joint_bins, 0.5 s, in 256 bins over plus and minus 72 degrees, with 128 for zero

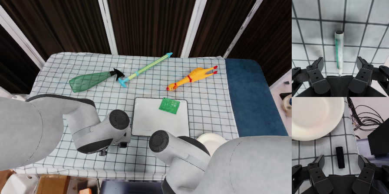R joints -12 6 35 -161 -44 143 116, 284 -176 26, -6 -42 -91, -99 13 0, 68. L joints 12 10 -24 -154 51 146 -17, 353 210 25, -3 38 -92, -100 -6 0, 68. Camera 183 -8 792, 49 3 -87, 6 -100 0

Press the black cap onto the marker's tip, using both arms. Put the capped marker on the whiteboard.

128 128 128 128 128 128 128 204 126 128 130 128 128 128 128 204
